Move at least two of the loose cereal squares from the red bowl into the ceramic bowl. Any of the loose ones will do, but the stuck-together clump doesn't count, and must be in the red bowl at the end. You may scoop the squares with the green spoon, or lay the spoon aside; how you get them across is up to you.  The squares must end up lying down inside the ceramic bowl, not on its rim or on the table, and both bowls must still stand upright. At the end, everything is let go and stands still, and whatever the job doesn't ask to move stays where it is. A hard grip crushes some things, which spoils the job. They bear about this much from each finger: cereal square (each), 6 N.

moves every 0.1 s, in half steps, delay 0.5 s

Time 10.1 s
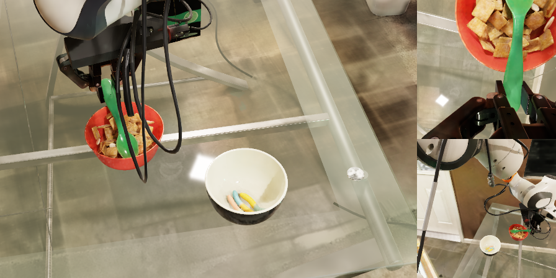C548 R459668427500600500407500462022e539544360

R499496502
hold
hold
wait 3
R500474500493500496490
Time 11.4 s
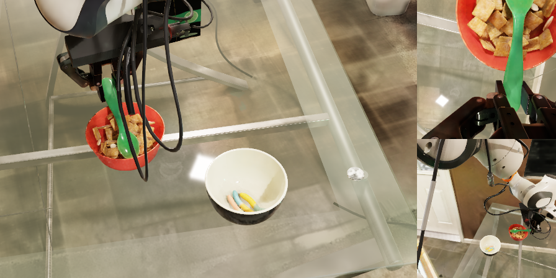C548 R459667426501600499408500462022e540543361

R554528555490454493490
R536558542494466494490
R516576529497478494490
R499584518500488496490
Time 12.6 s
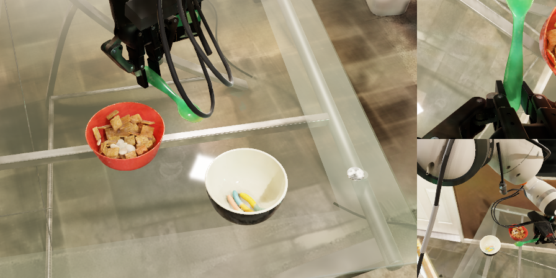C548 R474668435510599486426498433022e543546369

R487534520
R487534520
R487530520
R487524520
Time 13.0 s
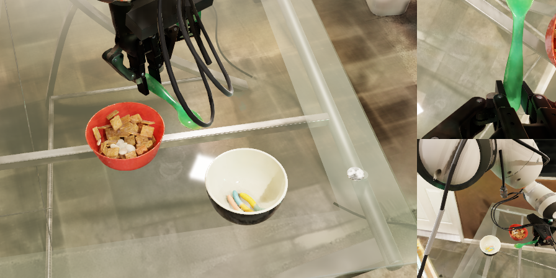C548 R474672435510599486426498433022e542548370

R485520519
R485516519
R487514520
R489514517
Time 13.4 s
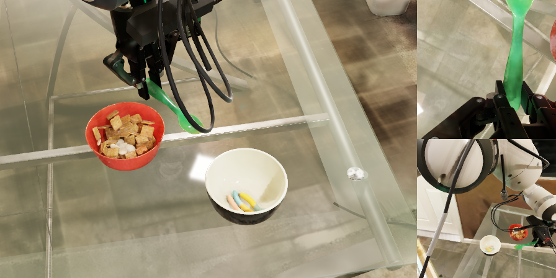C548 R474675435510599486426498433022e541550371

R493512512
R497508510
R500502504
hold
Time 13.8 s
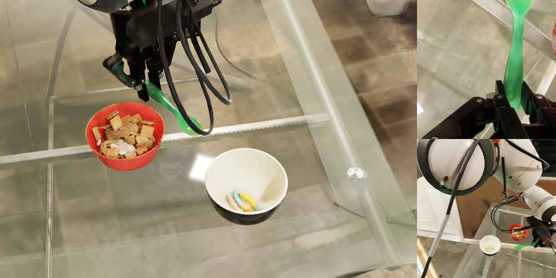C548 R474676436510599487426498433022e541551371

R503494499
R504496497
R504496497
R504496497
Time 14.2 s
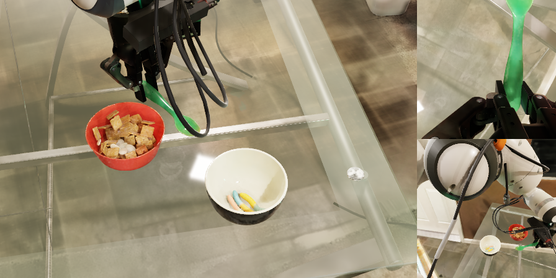C548 R472678438510599488426499432022e540554372

R504496497
R504496497
R505496496
R505496496
R503496495501500498518
R503496495501500498518
R503496495500500500518
R503496495500500500509
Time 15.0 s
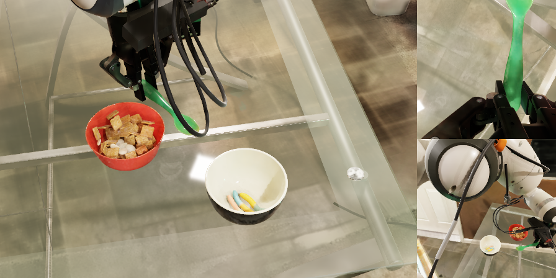C548 R472678438510599488426500433022e540554372

R503498495
R503498495
R503500495
R503500495
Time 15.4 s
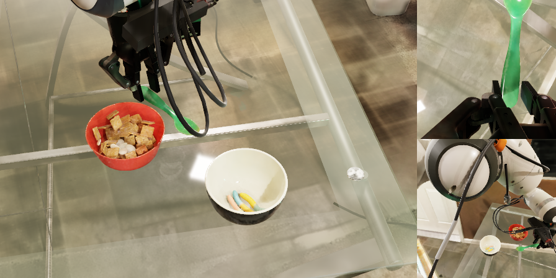C548 R472678438510599488426500433035e540554372

hold
hold
hold
hold
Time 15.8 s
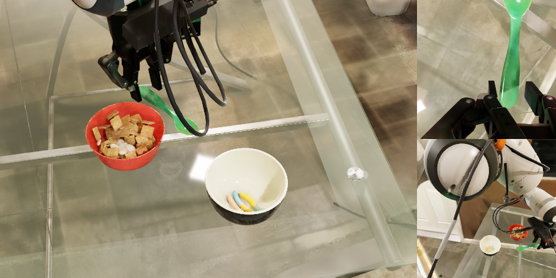C548 R472677438510599488426500433039e540553372

R498502504
R498502504
R498502504
R496502503
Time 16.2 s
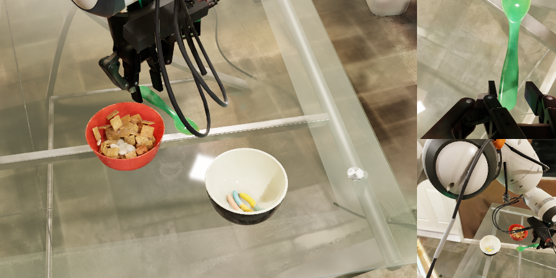C548 R473677437511599488426500433039e540553371

R496502503
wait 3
R497462501501490503500
R497424501503480506500
R490396481504468509494
R487380461505458512494
R483404431504458509485
R480434412504460509489
R482464413503466506493
R481480410504466505489
R481486417504468505489
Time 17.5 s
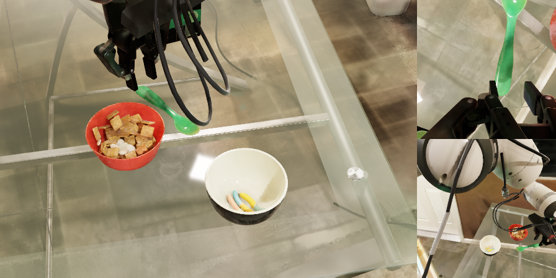C548 R470669438508599491431499428035e542548369

R481484426506470506492
R490484447504476505500
R492482457503478504489
R494484465503480504488
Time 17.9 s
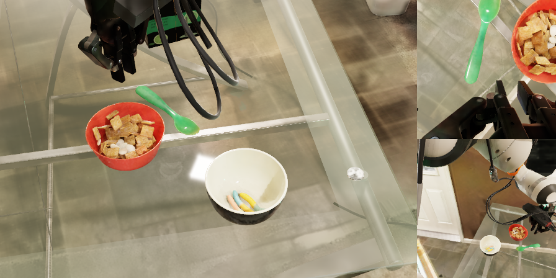C548 R465658427504600495443498418020e545539363

R492484468503480504492
R494486469504482502500
R495488472504484502500
R495488477504484502500
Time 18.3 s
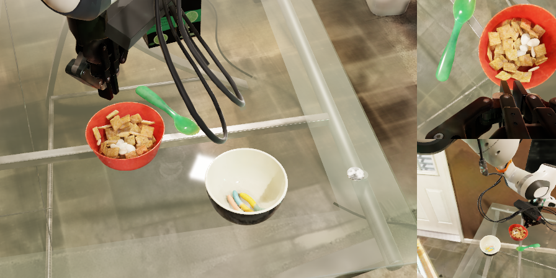C548 R461657416503600497452499412009e546535358

R497490480502486501500
R496490482502486501500
R495490484502486501500
R496490486502488501500
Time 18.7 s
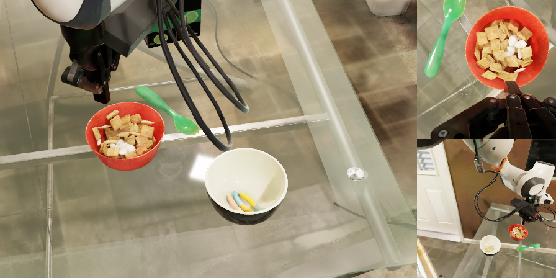C548 R459656412501600498457499410000e546533356

R499490490502488501500
R500492496502490501500
R503492499502490501500
R503494499502492501500
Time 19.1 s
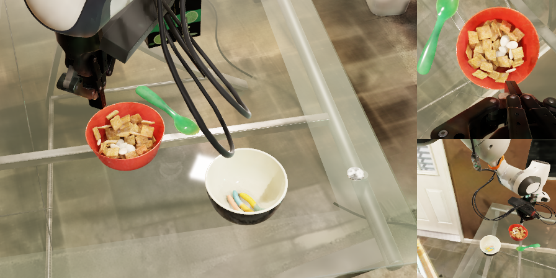C548 R458655409501600499460499408000e547532354

R503494499502492501500
R503494499500494500500
R502496501
hold
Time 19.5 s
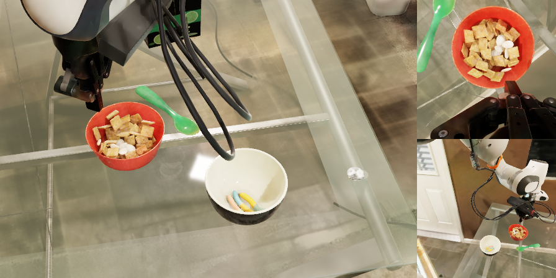C548 R457655407501600499461500408000e547532354

hold
hold
hold
hold
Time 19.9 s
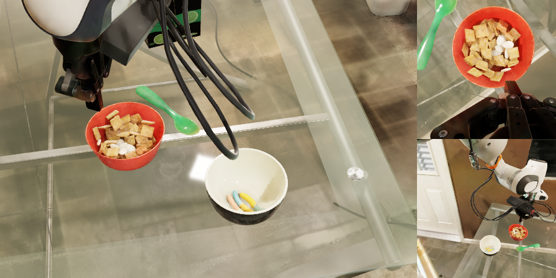C548 R457654407500600500464500407000e547531353

hold
hold
hold
hold
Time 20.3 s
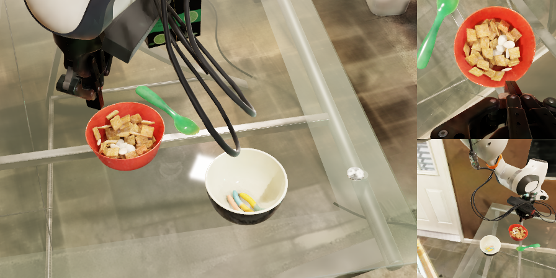C548 R458654407500600500465500406000e548531354

R515518481
R530536462
R542548448
R534538455
R524540468
R512536482
R505538491504502505500
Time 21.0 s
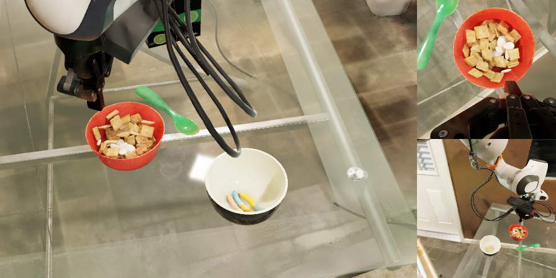C548 R458655406501600499465500406000e548531354

R498538495504504505500
R495530497
R491530500
R488528500
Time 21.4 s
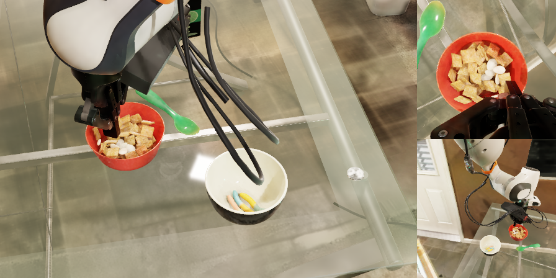C548 R464663400502600498466499406000e548531353

R487528502
R487526502
R486526504
R486522504
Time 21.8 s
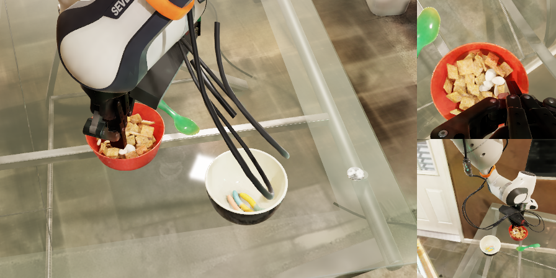C548 R466667399501600499466499406000e548531353

R488520505
R487520507
R487520507
R487518507
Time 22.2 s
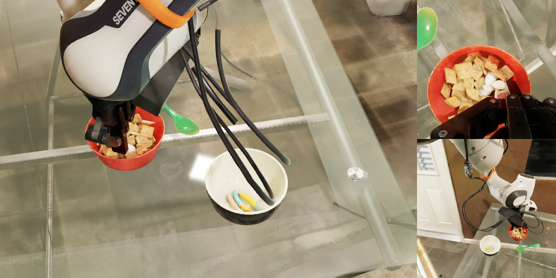C548 R466669399501600499466499406000e547532354

R487514507
R487512507
R486510508
R487510507
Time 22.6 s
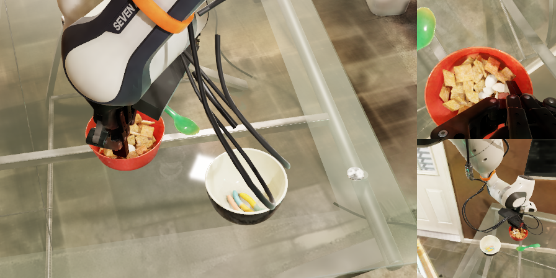C548 R466671399501600499466499406000e546533354

R491508504
R493504505
R494500503
R495500504
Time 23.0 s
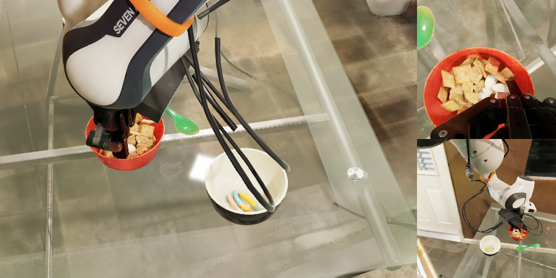C548 R465672399501600499466499406000e546533354

hold
hold
hold
hold
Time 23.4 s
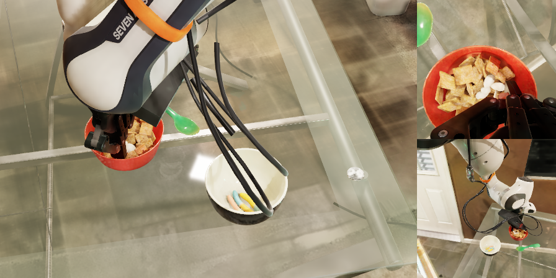C548 R465673399500600500465500406000e545534354

hold
hold
hold
hold
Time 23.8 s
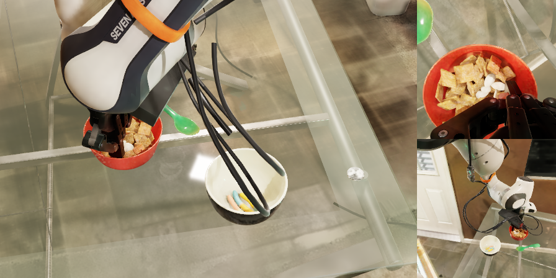C548 R464673400500600500465500406000e545534354

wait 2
R504474497
R504446497
R498422504498490499500
R495400509500482500500
R490406518500468500500
R488422526500456500500
R487440532500448500500
R485454535500444500500
R490468527500458500500
